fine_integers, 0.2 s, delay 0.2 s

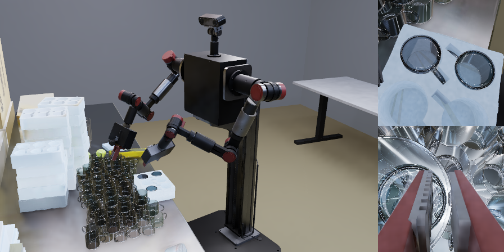R 546 -122 198, 49 5 -87, 11 -99 1, 9. L 379 -56 161, -2 -69 -73, -99 -9 11, 69. Base. Camera 1165 1459 964, -52 -78 -34, -83 55 0
54607,-12187,19772,-30141,-1728,-7916,868,37873,-5555,16105,18756,-16339,6321,6916,0,0,0

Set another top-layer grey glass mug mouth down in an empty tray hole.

53768,-11310,20953,-28243,-1301,-7974,168,39148,-4639,17773,18286,-14720,6880,6958,-1,-1,0
